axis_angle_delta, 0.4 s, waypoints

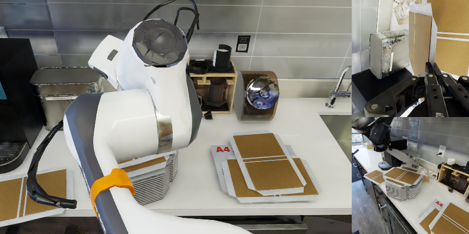R 465 -97 381, 67 26 -70, -66 -25 -71, 3. Camera -106 -212 777, 79 1 -62, 3 -100 2

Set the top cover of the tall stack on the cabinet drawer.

position: 1.2 12.2 1.7; rotation: -0.05 0.15 -0.99 17.0; gripper: 0.0
